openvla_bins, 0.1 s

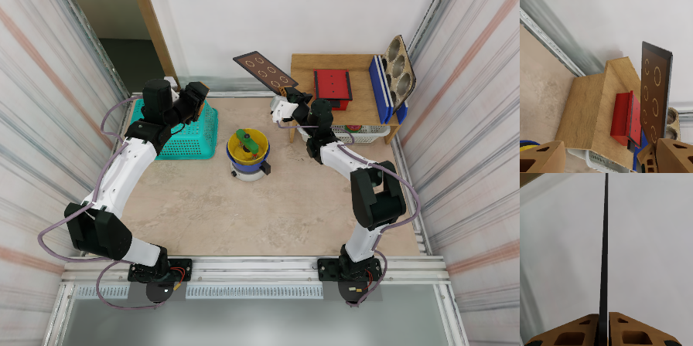R 69 -262 901, -56 -76 34, 41 -61 -68, 2. L -169 -227 849, 46 -54 70, 41 -57 -71, 49. Camera 960, -1 -48 -88

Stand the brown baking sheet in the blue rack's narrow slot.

137 125 123 123 125 134 0 122 134 128 126 121 135 136
